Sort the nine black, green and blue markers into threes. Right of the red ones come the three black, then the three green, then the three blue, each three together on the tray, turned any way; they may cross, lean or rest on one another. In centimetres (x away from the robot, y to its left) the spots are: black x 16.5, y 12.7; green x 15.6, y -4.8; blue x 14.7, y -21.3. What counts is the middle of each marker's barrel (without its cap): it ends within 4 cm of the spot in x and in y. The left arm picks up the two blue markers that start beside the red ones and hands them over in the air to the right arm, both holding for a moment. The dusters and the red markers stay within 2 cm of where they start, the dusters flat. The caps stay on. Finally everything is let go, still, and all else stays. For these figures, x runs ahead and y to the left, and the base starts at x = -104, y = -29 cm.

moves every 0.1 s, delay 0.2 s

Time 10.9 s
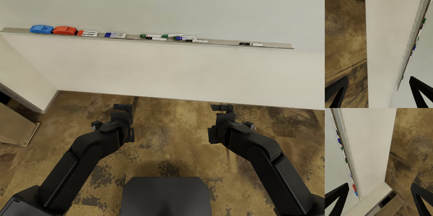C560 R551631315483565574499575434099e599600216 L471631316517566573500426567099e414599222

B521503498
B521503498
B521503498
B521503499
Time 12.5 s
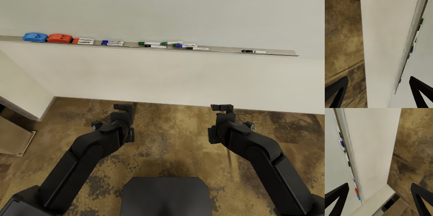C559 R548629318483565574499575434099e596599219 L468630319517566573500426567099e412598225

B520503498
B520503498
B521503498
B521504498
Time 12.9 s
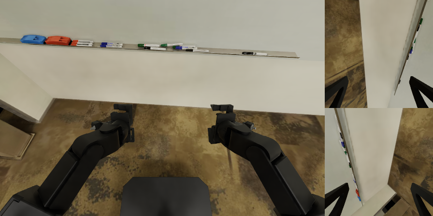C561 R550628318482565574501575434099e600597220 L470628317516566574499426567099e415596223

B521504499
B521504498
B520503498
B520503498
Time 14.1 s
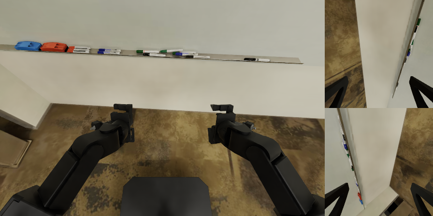C560 R545633319483565574499575434099e593602220 L465633320517566573500426567099e409601226

B520504498
B520503499
B520503499
B520503498
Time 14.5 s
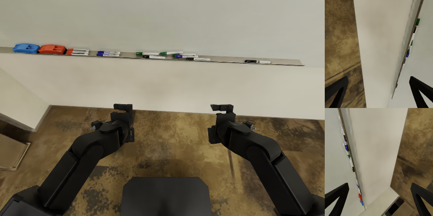C561 R547633316483565574500575434099e596602217 L468633316517566573500426567099e411601222

B520503498
B521503498
B521503498
B521503498
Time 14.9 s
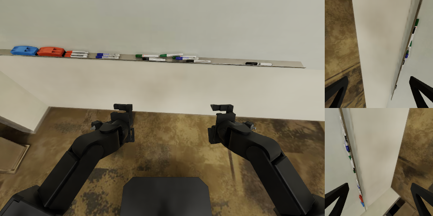C560 R550631316483565574500575434099e598600217 L470632316517566573500426567099e414599222

B521504498
B520504499
B520504499
B520503498
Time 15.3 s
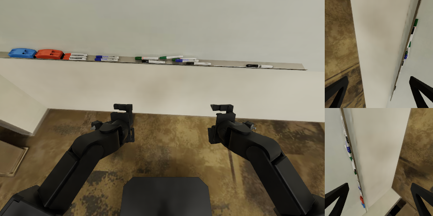C560 R548632312483565574500575434099e596601213 L468632313517566573500426567099e412600219

B520503498
B520503498
B521503498
B521503498
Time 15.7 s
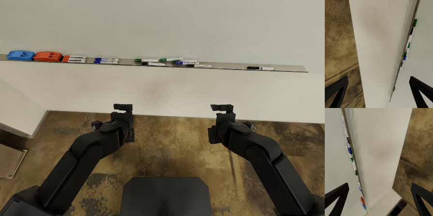C560 R547628316484565574499575434099e595597217 L467629317517566573500426567099e410596224

B521503498
B521503499
B520503499
B520504498
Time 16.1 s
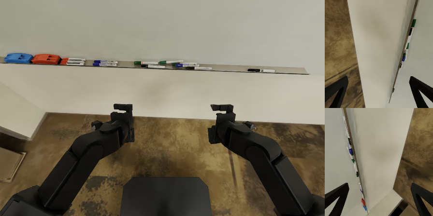C560 R549633318483565574500575434099e597602219 L469633318517566573500426567099e413601224

B520504498
B520504498
B521503498
B521503498
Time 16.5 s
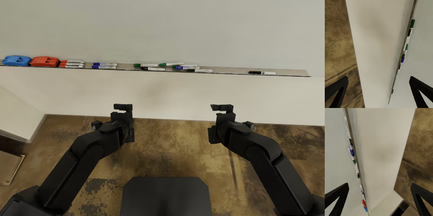C560 R547631314484565574499575434099e595600215 L468632315517566573500426567099e411599221

B521503498
B521503498
B520503498
B520503499
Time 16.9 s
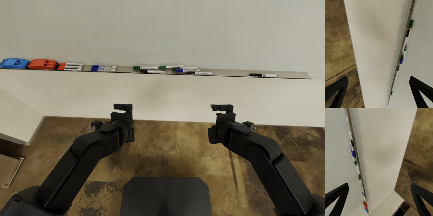C560 R549631317483565574500575434099e598600217 L470632317517566573500426567099e413599223

B520503499
B520504499
B520504498
B520504498
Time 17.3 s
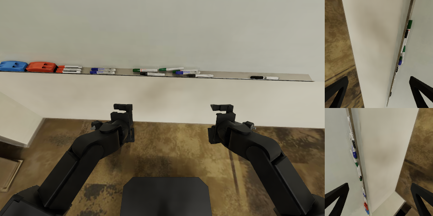C561 R548632313483565574500575434099e597601214 L468632314517566573500426567099e412600219

B521503498
B521503498
B521503498
B521503498
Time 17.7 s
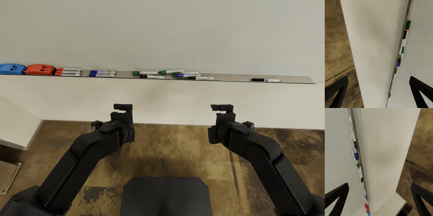C560 R550630317483565574499575434099e598599218 L470630318517566573500426567099e413598224

B520503498
B520503498
B520503499
B520504499
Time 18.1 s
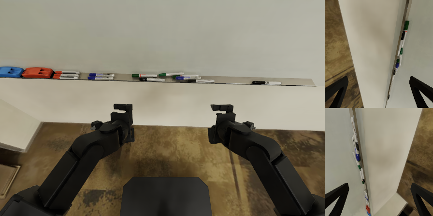C560 R548630315483565574500575434099e597599216 L469631315517566573500426567099e412598221

B520504498
B520504498
B521503498
B521503498
